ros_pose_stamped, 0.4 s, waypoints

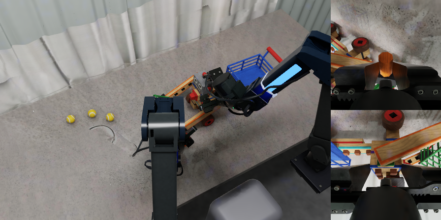R 367 -144 135, 71 -6 -70, 9 100 0, 63. L 305 12 67, 43 -61 -67, 7 76 -64, 22. Camera -169 354 1037, 51 -29 -81, -51 -86 -1
right_pose: {position: {x: 0.3670, y: -0.1442, z: 0.1353}, orientation: {x: 0.041, y: 0.922, z: -0.016, w: 0.386}}
right_gripper: {position: 0.0633}
left_pose: {position: {x: 0.3046, y: 0.0119, z: 0.0670}, orientation: {x: -0.044, y: 0.912, z: -0.343, w: 0.220}}
left_gripper: {position: 0.0221}

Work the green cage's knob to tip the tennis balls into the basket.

right_pose: {position: {x: 0.3641, y: -0.1784, z: 0.1361}, orientation: {x: 0.050, y: 0.922, z: -0.019, w: 0.384}}
right_gripper: {position: 0.0223}
left_pose: {position: {x: 0.3040, y: -0.0178, z: 0.0856}, orientation: {x: -0.042, y: 0.910, z: -0.346, w: 0.224}}
left_gripper: {position: 0.0000}
